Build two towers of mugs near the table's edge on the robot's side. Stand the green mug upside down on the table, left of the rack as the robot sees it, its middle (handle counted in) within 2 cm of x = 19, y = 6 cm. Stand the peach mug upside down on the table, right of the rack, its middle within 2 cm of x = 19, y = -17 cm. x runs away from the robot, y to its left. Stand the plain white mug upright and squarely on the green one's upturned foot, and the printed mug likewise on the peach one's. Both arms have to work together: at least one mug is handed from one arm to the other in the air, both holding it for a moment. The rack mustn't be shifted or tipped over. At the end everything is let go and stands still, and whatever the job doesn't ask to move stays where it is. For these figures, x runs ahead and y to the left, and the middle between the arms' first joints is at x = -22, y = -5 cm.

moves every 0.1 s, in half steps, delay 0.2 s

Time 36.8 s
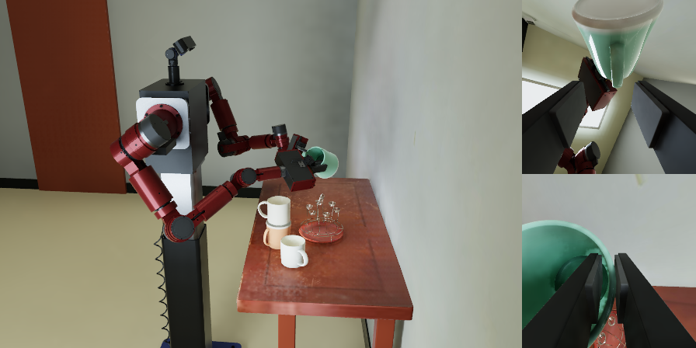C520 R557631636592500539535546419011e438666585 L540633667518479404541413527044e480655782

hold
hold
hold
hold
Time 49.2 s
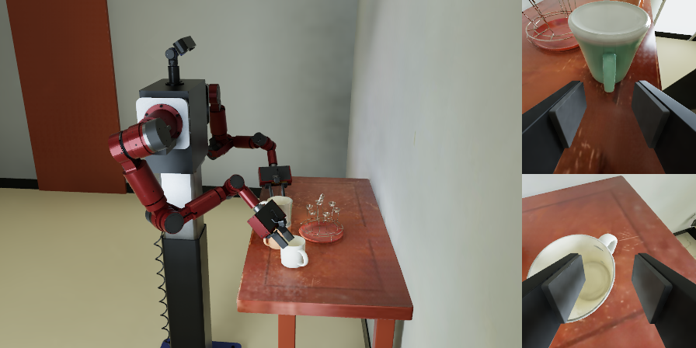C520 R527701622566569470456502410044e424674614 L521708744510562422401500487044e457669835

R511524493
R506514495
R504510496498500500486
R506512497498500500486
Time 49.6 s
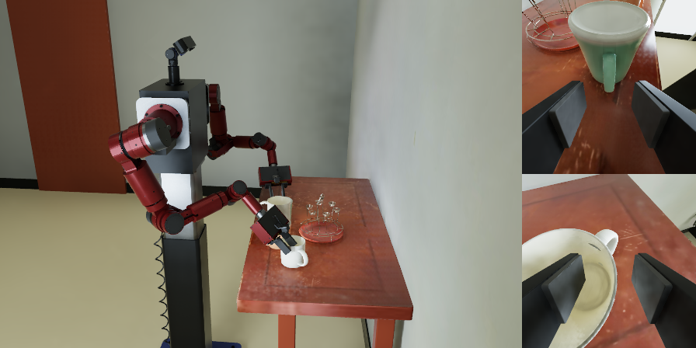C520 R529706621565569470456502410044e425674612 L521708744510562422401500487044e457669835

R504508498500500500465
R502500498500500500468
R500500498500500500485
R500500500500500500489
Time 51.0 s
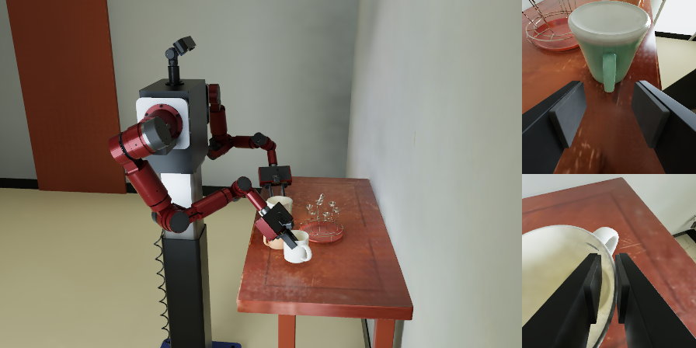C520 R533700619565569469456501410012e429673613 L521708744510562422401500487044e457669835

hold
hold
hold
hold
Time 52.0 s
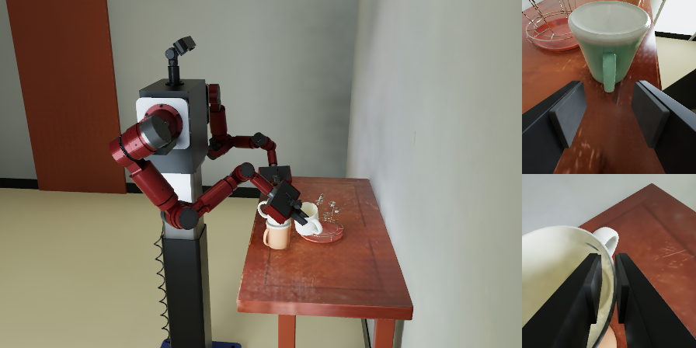C520 R544680639577563497464540416011e438669613 L521708744510562422401500487044e457669835

R506450538517494492490e518490500
R501490506
hold
hold
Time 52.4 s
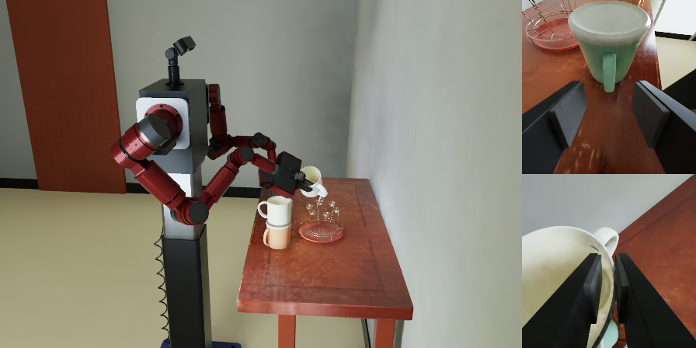C520 R548660656583552519476565428011e446665613 L521708744510562422401500487044e457669835

hold
R500500522496494500490e508494503
R495502579486476500490e523484511
R482506643474454499490e541470522
R466516681461440496490e554456530
R454528686453436493490e559444538
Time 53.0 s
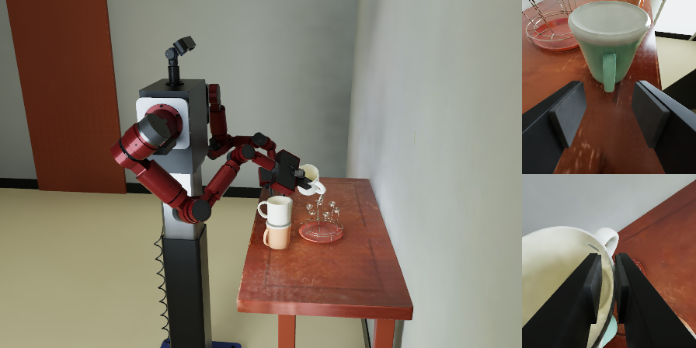C520 R546662673579555529490557418011e451661615 L521708744510562422401500487044e457669835

R448542665447438492490e557438542
R450552628445444492490e551436543
R461552587451454491490e540442538
R477540551461466492490e527456529
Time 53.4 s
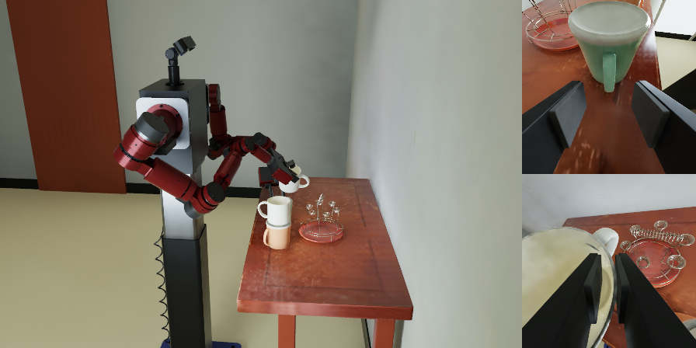C520 R537670704566564539529527408011e460652622 L521708744510562422401500487044e457669835

R490524523475482495490e516472518
R499506508492494497490e507488507
hold
hold
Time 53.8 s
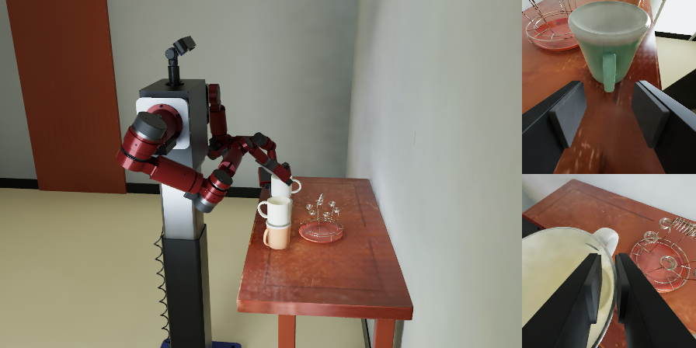C520 R532677714561570536549503413011e465644627 L521708744510562422401500487044e457669835

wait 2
R500512500
R500524500
R500526498
R500518498
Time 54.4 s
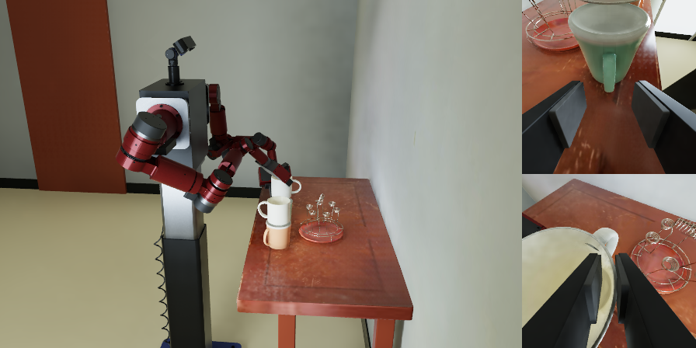C520 R532679715561570537549503413011e465644627 L521708744510562422401500487044e457669835

R500512498
R500506500e489510509
Re489510511
R496502502500500502533 L499494510
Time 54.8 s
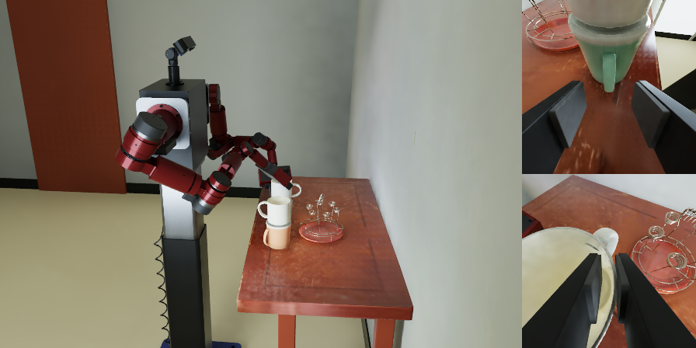C520 R532682714561570537549502413011e464645627 L521708744510562422401500487044e457669835

R498502500498500500533 L498486520
R500502500498500500521 L497484525
L496486523
L500492514
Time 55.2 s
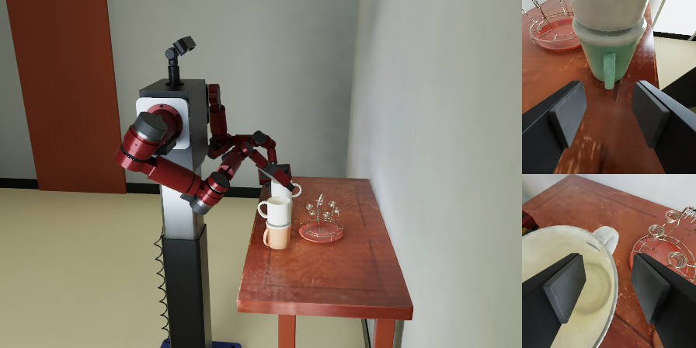C520 R532683714561571536549502413044e463647628 L521705748510562422401500487044e457668838

R496488498 L500492514
R491478495 L498486520
R491474495 L496484523
R493474495 L496484523
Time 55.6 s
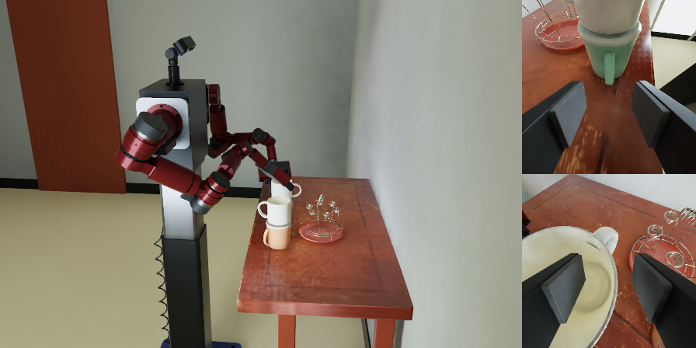C520 R531680714561571536549502413044e463646628 L521703751510562422401500487044e456667841

R493474495e496504502 L497486525
R493474495e494506505 L497486525
R490476499 L499484524
R492476497 L498486522
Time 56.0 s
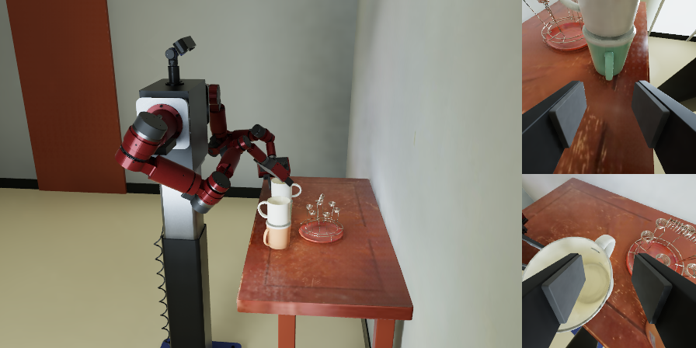C520 R530675713561571536549502413044e463646628 L520700756510562422401500487044e455665845

R496486498 L499492512
L498498504
hold
hold
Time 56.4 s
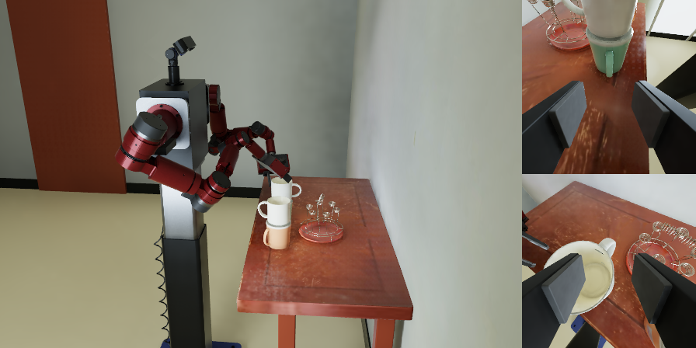C520 R529672712561571536549502413044e464646627 L520698759510562422401500487044e454664847

hold
R501502490e499504492
R502504464502500504500e501512470
R504504429503502508500e502520441
R506502395503502508500e499524416
R504496371505502506500e491528396
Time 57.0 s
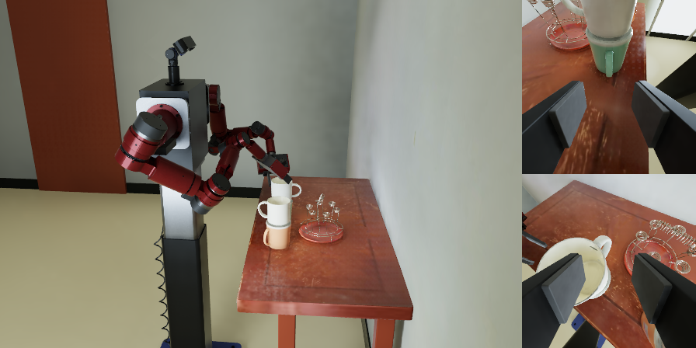C520 R529672707560571537549504413044e463648623 L520698759510562422401500487044e454664847

R500488351e481526383
R491480344e473520380
R483472345500502498500e465514383
R476468356497500494500e460508392
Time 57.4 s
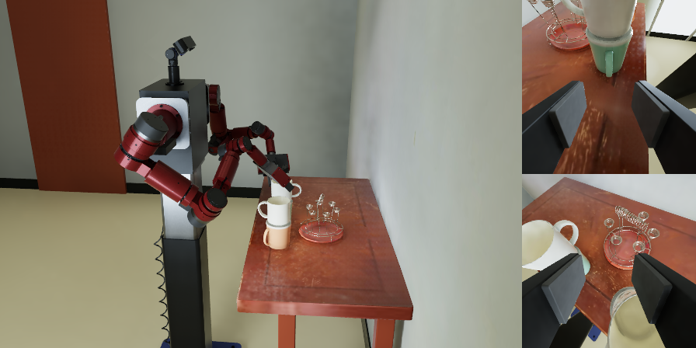C520 R528669680557573538549507413044e461653602 L520698759510562422401500487044e454664847

R474470378495500492500e460502410
R476476406495502492500e466500431
R484486445e479498460
R494496479e492498485
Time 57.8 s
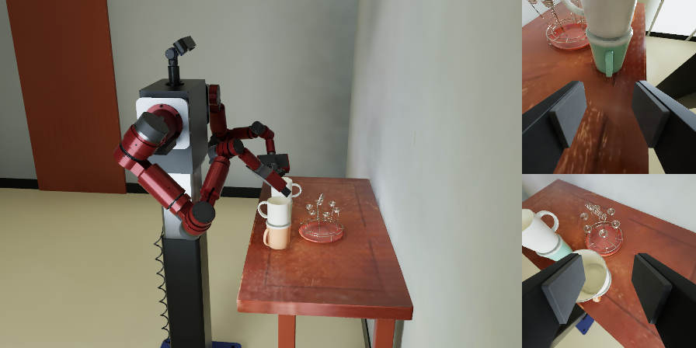C520 R523663652560571537549504413044e454654582 L520698759510562422401500487044e454664847

R500500496
hold
hold
hold
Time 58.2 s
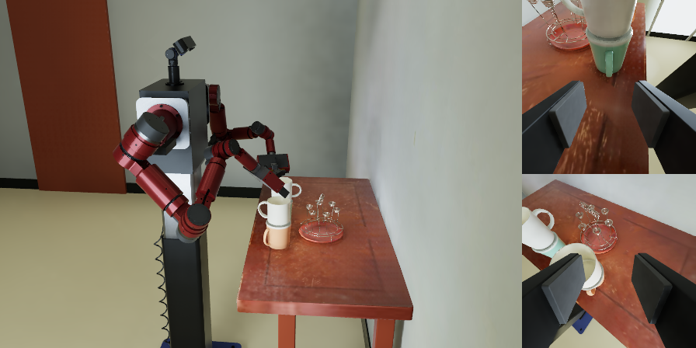C520 R522661648561570536548502413044e452654577 L520698759510562422401500487044e454664847

hold
hold
hold
hold
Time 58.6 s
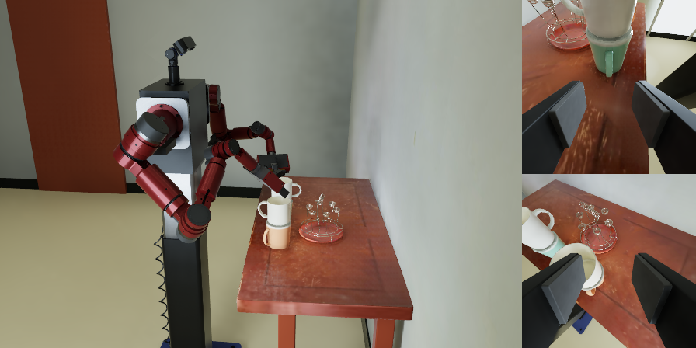C520 R522661648561570536548502413044e452654577 L520698759510562422401500487044e454664847

hold
hold
hold
hold
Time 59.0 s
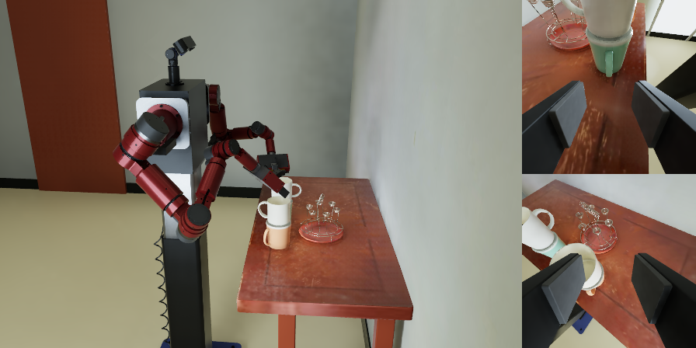C520 R522661648561570536548502413044e452654577 L520698759510562422401500487044e454664847

hold
hold
hold
hold
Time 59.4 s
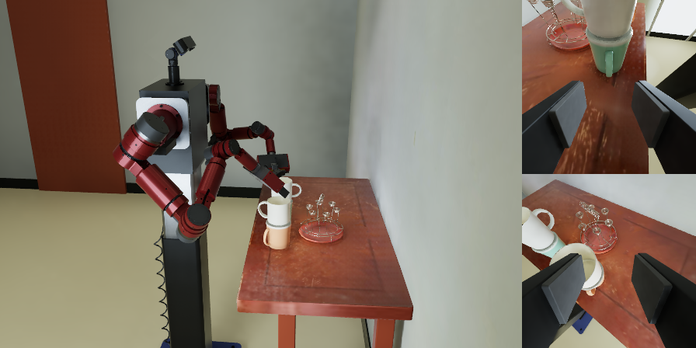C520 R522661648561570536548502413044e452654577 L520698759510562422401500487044e454664847

done
